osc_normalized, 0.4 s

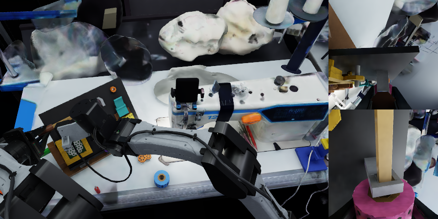R 390 280 173, 80 41 -44, 39 20 90, 48. L 331 395 173, 81 -38 -44, 55 28 78, 17. Camera -95 109 820, 58 -7 -81, -13 -99 0

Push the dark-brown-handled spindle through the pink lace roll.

[-0.019, 0.039, 0.000, 0.000, 0.000, 0.000, 0.31, -0.001, 0.005, 0.001, 0.020, 0.005, 0.007, 0.75]
